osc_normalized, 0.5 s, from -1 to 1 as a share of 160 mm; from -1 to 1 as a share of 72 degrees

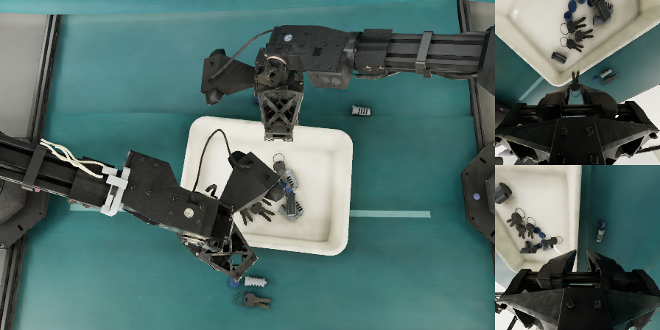R 140 -46 71, -1 -5 -100, 100 -5 -1, 23. L -88 69 87, 1 3 -100, -67 -75 -3, 20. Camera -179 -3 797, 29 2 -96, 2 -100 -2

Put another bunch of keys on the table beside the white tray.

[-0.533, 0.091, -0.053, 0.005, 0.001, 0.124, 0.06, -0.375, 0.525, -0.013, -0.006, 0.012, -0.625, 0.57]
